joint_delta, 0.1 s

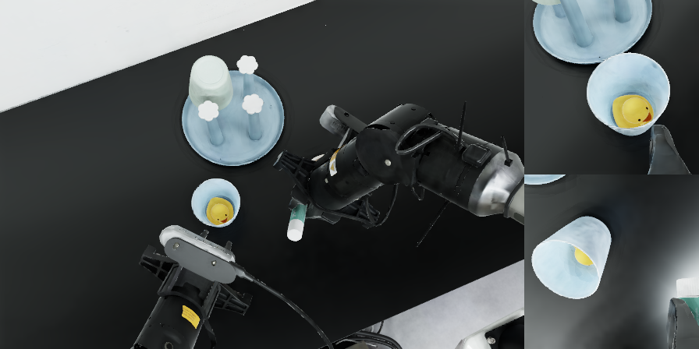R joints 25 101 -67 21 51 64, 307 -91 162, 3 34 -94, -79 -56 -23, 18. L joints -37 94 -40 25 -6 -13, 307 44 150, 52 -47 -71, -76 -64 -13, 28. Camera 226 8 765, 23 -10 -97, -41 -91 0

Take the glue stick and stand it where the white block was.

R511545495636527445496 L534466598561328512505
